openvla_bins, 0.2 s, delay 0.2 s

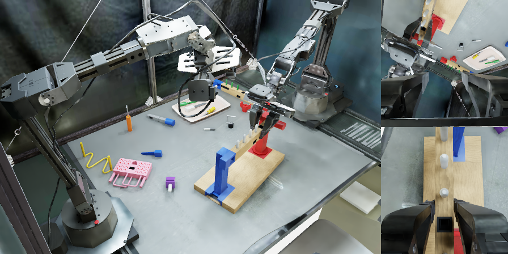R 200 22 967, -33 92 21, -76 -39 52, 20. L 83 -129 842, 37 33 87, -92 1 39, 48. Camera 755, 0 -80 -60

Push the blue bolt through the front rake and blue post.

128 128 128 127 128 128 0 119 116 145 119 111 107 196
